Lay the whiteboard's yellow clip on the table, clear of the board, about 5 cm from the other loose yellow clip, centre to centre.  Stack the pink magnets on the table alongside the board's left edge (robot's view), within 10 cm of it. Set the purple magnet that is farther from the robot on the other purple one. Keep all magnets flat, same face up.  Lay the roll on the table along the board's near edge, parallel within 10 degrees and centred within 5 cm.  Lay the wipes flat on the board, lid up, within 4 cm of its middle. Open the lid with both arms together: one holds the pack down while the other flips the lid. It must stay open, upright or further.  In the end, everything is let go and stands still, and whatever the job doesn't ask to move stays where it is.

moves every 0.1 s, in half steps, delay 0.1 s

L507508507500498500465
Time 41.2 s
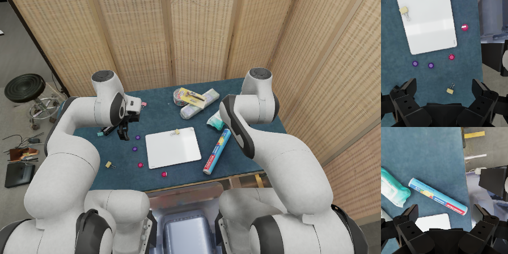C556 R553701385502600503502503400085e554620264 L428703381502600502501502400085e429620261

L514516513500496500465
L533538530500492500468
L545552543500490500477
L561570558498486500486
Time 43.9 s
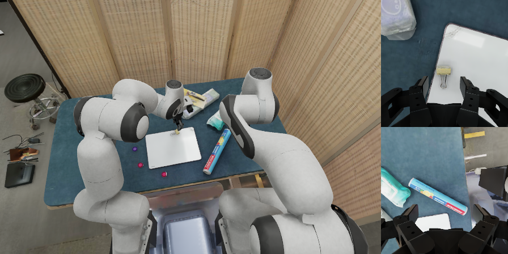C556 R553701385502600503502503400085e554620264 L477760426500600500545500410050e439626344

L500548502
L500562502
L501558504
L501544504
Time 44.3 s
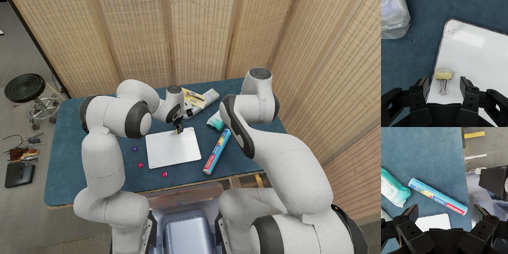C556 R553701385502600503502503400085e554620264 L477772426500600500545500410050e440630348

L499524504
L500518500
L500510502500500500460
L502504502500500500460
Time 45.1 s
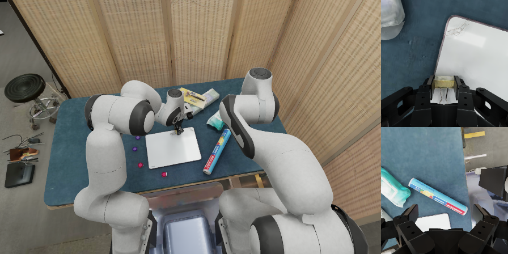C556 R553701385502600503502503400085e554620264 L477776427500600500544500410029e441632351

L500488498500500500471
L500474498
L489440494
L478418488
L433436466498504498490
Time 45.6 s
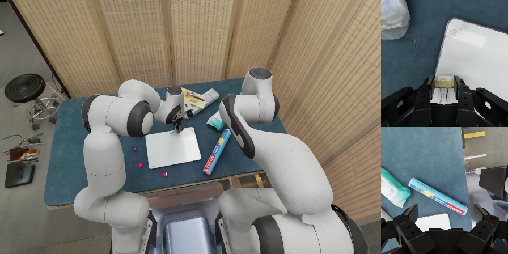C556 R553701385502600503502503400085e554620264 L475766427499600500545501411029e439628346

L400470448498506498490
L379500438500506498490
L384498443502508498490
L390494444500508498490
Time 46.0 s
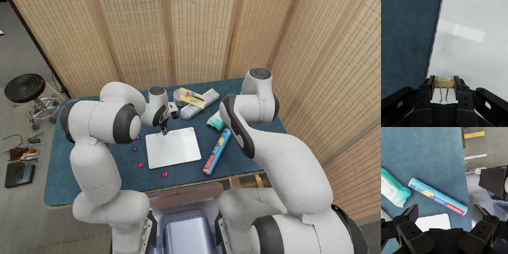C556 R553701385502600503502503400085e554620264 L453763416499600500540500408029e432620335

L386496443500506498490
L384500445500506498490
L386498443502508500490
L386496443502508500490
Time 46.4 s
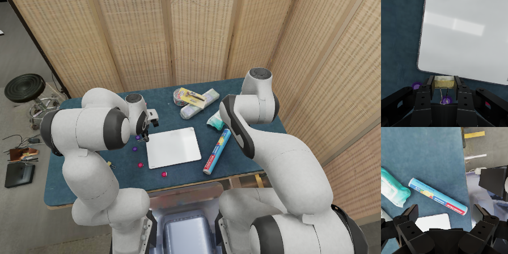C556 R553701385502600503502503400085e554620264 L432763406500600499537499407029e428617327

L384496443502506500490
L386498445500506498490
L387498447500506498490
L401498454500506500490
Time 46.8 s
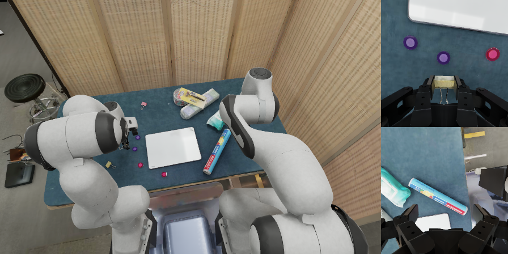C556 R553701385502600503502503400085e554620264 L405762393500600499532499405029e423614320

L414498458500506500490
L446498474
L465498482
L489498492
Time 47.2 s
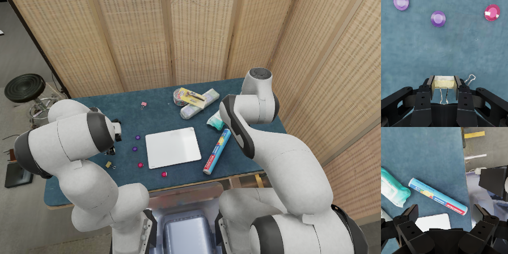C556 R553701385502600503502503400085e554620264 L391762387500600499530499404029e421614317

L498498498
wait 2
L500510500
L500522500
L500548500502502500490
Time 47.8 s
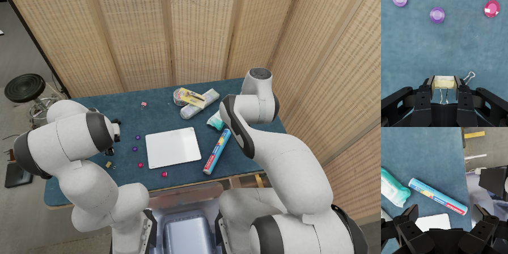C556 R553701385502600503502503400085e554620264 L391764386500600499529499404029e419615320

L502562500
L502554502
L502536502
L497518506
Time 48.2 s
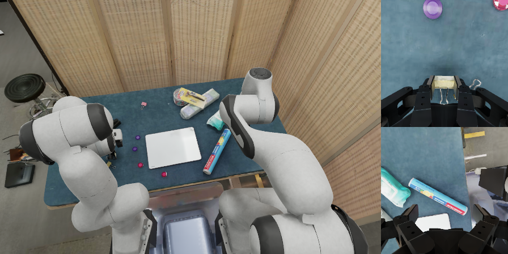C556 R553701385502600503502503400085e554620264 L391774386500600500529500404029e416618329

L500518502
L500512502
L500504502
hold
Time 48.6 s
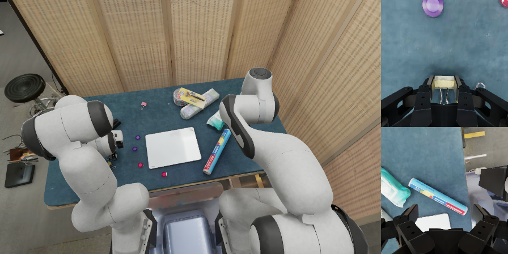C556 R553701385502600503502503400085e554620264 L391777386500600500529500404029e415620332

hold
hold
hold
L500500500500500500516
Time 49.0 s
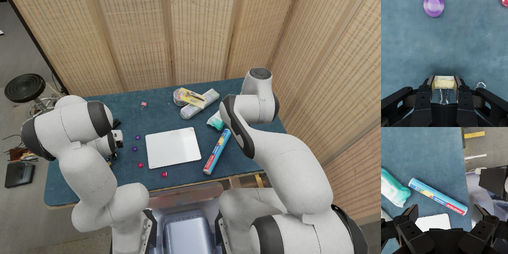C556 R553701385502600503502503400085e554620264 L391777386500600500529500404029e415620332

L500502500500500500516
L500502500500500500516
L500502500500500500509
hold
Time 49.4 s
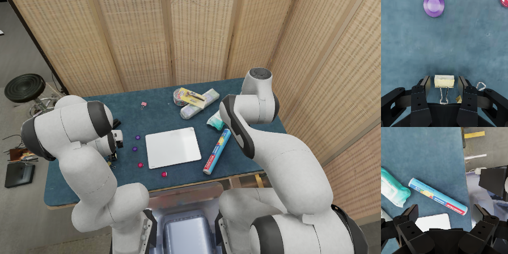C556 R553701385502600503502503400085e554620264 L391777386500600500529500404045e415620331

hold
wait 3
L500486500
L500470500
L520438491
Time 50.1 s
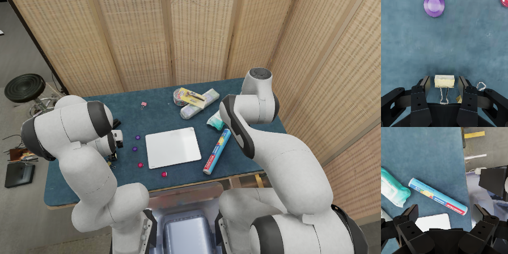C556 R553701385502600503502503400085e554620264 L391775387500600500529500404045e417618327

L538420482
L584444464499504504500
L616478454497506506500
L637506447497506506500
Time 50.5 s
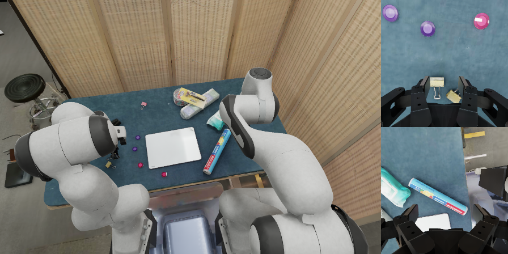C556 R553701385502600503502503400085e554620264 L405764380498600499526500403045e425613313

L632502454501506504500
L623496457501504504500
L626498455499504504500
L633498461499506504500
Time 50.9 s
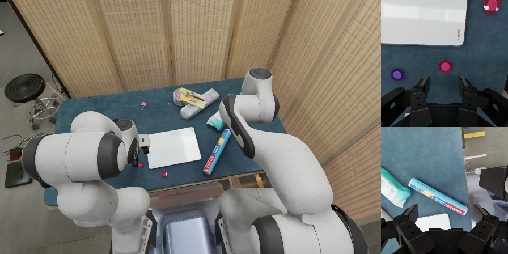C556 R553701385502600503502503400085e554620264 L432765371495600499521500402045e432611305

L632498465499504506500
L615500460499504506500
L597500456
L563498467
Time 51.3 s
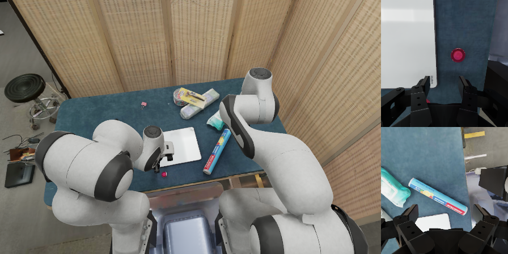C556 R553701385502600503502503400085e554620264 L457765363492600499518500402045e437611300

L539498474500502502500
L510498490
L503500496
hold
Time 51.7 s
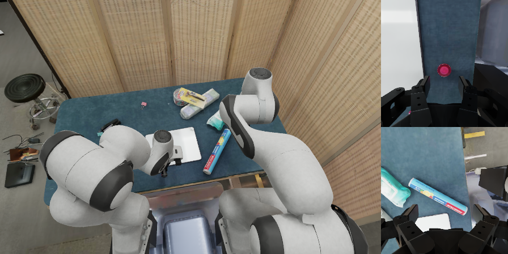C556 R553701385502600503502503400085e554620264 L462765360492600499517500401045e438612299

hold
L498508500
L498518500
L498540500
L500554500
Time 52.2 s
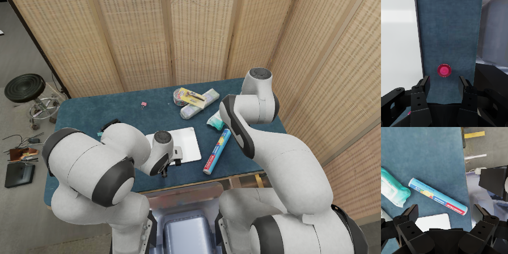C556 R553701385502600503502503400085e554620264 L461768360491600499517500401045e438612305

L500546502
L501530504
L499516504
L502516500
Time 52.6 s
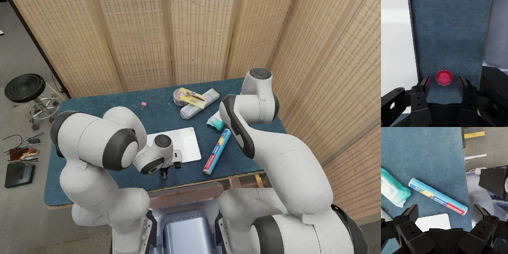C556 R553701385502600503502503400085e554620264 L462776360491600499517500401045e436614320

L500512500500498500460
L500504502500498500460
L500498500500500500460
L500498500500500500467
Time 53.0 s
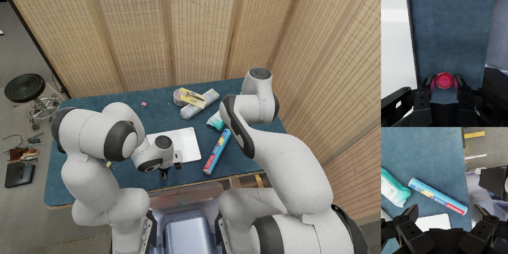C556 R553701385502600503502503400085e554620264 L462777360492600498518500402030e435616324

L498500498500500500473
L498500500500500500473
L498500500500500500473
hold
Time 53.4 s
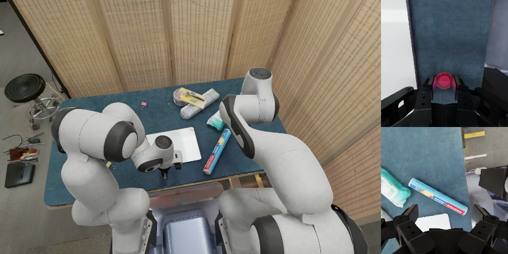C556 R553701385502600503502503400085e554620264 L462777360492600498518500402027e435615323

hold
L500488500
L500476500
L491448503
L483432503
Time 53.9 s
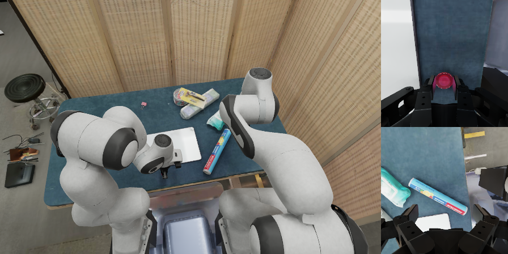C556 R553701385502600503502503400085e554620264 L461773361491600499518500402027e437614314

L449438523e502488385
L416450540e484494428
L385484542
L384508534
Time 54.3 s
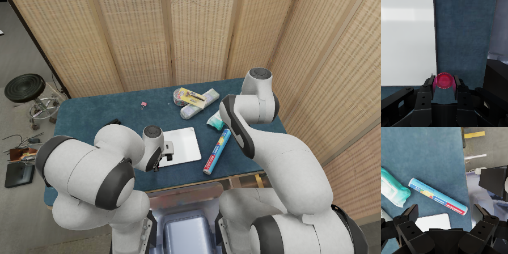C556 R553701385502600503502503400085e554620264 L445763367492600499518500402027e437612299

L407508530
L421502531
L451502524
L469504515
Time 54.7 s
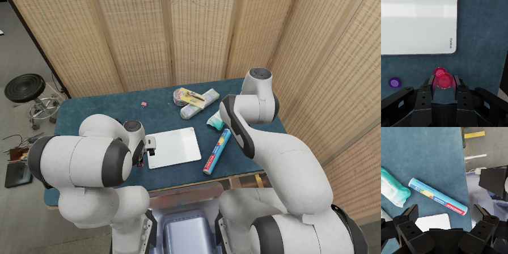C556 R553701385502600503502503400085e554620264 L428764373492600498518500402027e434611304

L489504504
L498502502
hold
hold
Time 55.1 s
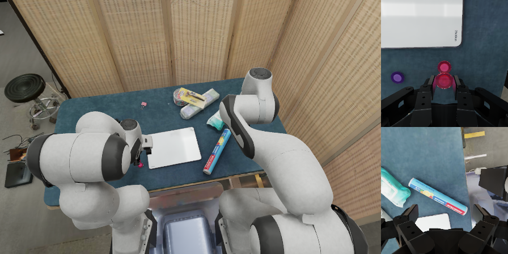C556 R553701385502600503502503400085e554620264 L427764373492600498518500402027e432612308

L502516500
L504532501
L506548503
L507550505
L503536505
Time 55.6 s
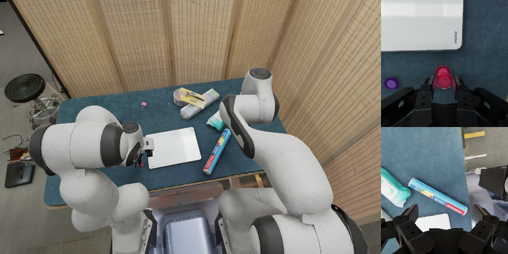C556 R553701385502600503502503400085e554620264 L428772373492600498518500402027e429613316

L501524504
L499508504
hold
hold
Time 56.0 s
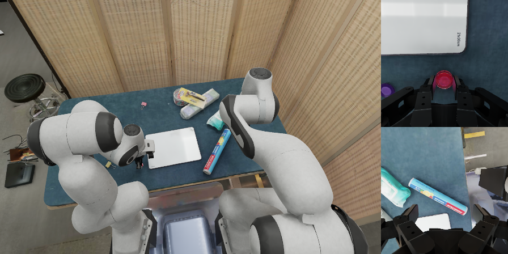C556 R553701385502600503502503400085e554620264 L428775373492600498517500402027e424615323

hold
hold
L500500502500500502518
L500502500500500502518
L500502500500500500518
